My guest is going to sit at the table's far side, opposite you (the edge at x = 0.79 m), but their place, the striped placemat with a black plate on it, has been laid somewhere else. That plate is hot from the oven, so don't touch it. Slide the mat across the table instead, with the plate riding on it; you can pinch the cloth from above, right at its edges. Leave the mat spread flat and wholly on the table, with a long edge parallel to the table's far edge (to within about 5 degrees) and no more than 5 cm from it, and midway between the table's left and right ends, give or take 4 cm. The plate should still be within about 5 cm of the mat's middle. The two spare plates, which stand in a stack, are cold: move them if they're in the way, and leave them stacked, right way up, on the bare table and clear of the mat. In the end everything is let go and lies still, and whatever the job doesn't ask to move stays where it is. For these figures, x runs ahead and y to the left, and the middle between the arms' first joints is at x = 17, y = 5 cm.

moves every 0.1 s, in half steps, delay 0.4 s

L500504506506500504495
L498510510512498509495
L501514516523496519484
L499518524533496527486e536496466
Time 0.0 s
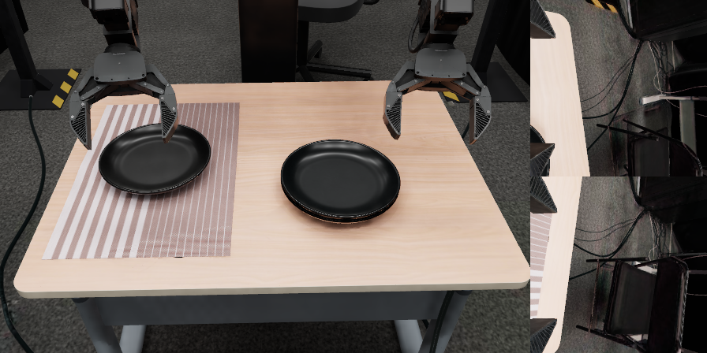C542 R447620388512556418401498485108e434556522 L562622392489558419401501514108e570557524

L501518528539496528475e544494452
L509522530541496526482
L505524528544494532474
L505526530544494532482
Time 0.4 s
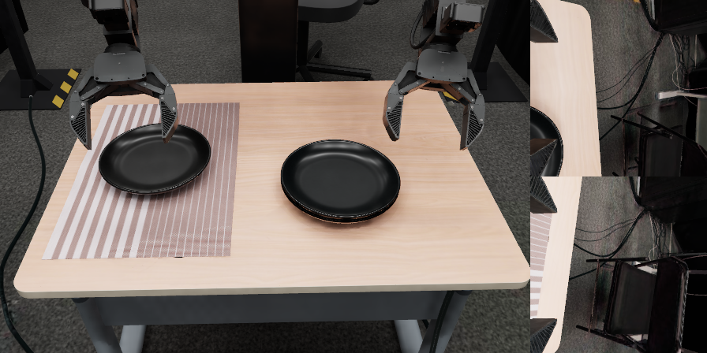C542 R447620388512556418401498485108e434556522 L560626396483568428401488512099e571557521

L503524526544494532474
L503526530544494532482e538472410
L505524530539494528477e544466418
L512530538539496524485
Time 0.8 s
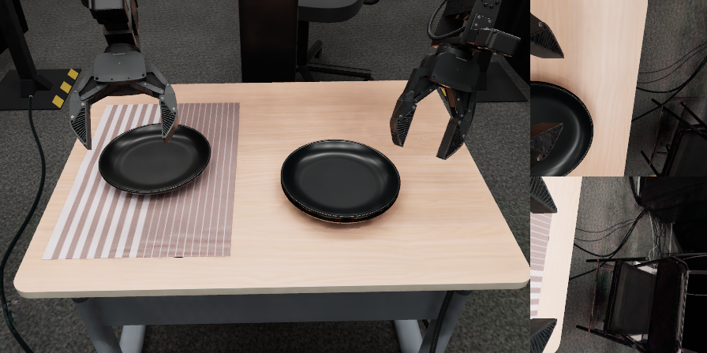C542 R447620388512556418401498485108e434556522 L560632405468582452407464501071e577556509

L502528542527496517487
L502526542514498509493
L498522540508500506500
L503518532
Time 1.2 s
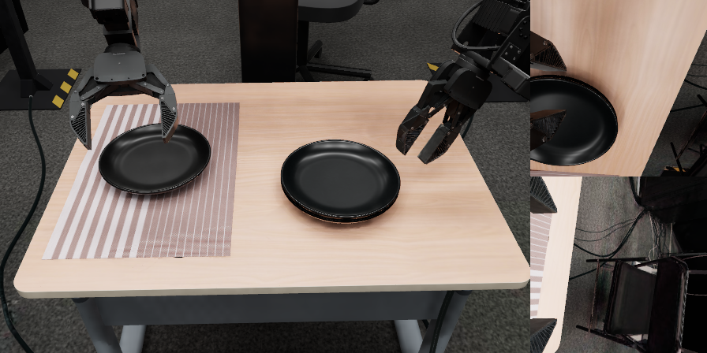C542 R447620388512556418401498485108e434556522 L559638412450583476417446484044e583552495

L501506514e515500515
L502502504e514498509
L508504504
L502502502
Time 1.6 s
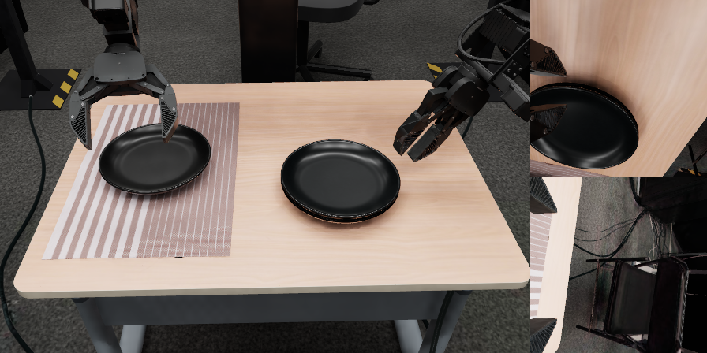C542 R447620388512556418401498485108e434556522 L559643420445582485421442478034e585549491

hold
hold
L494510500498498498500
L488520501
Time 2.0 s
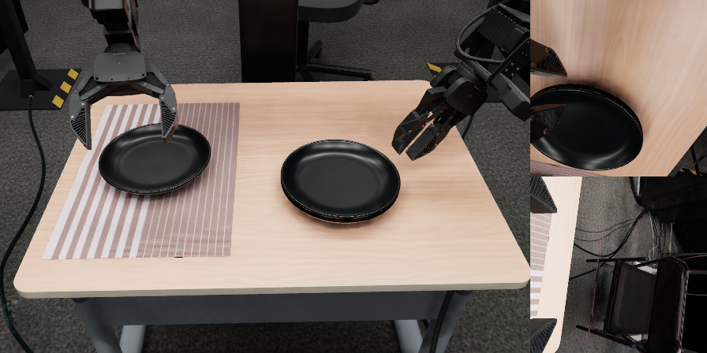C542 R447620388512556418401498485108e434556522 L559643421444582485422442477034e587549492

L476530501
L472536497
L472530495
L476524493
L484518495e501494484
L486512497e503494488
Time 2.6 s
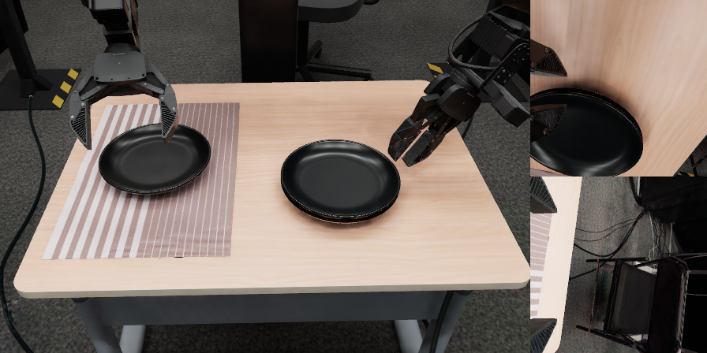C542 R447620388512556418401498485108e434556522 L557648421446582483421443477034e585550492

L500508502502502498466
L500502500500500500466
L500498498500500500476
L502502502500500498488
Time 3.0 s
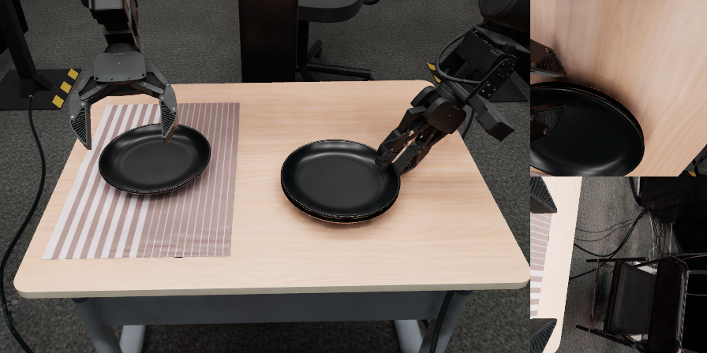C542 R447620388512556418401498485108e434556522 L553652419445582483422442477034e583549489

L502502502500500498488
L502504502500500500488
L502504502
hold
